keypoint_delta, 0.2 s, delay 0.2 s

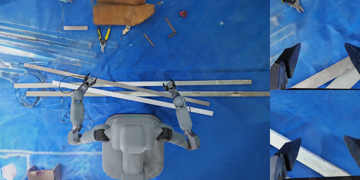R 309 2221 -16, -26 76 59, 85 -12 52, 70. L -374 2216 32, 34 73 59, 77 15 -62, 70. Camera 2408, 1 100 -5, 100 -1 0

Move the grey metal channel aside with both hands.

R482517486516526452486523476 L463518518476530448519523474
